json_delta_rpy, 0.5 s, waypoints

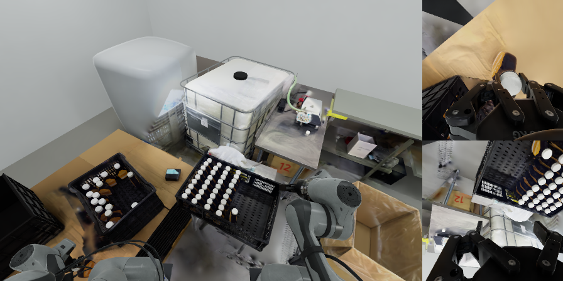R 349 -358 498, 50 2 -87, 1 100 2, 87. L 37 670 157, 0 -1 -100, -42 91 0, 37. Camera -44 22 1228, 68 1 -73, 4 -100 3

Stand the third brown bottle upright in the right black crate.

{"left": {"position": {"x": 21.8, "y": -14.4, "z": 203.2}, "rotation": {"roll": -0.1, "pitch": -0.1, "yaw": 0.0}, "grip": 0.00}}
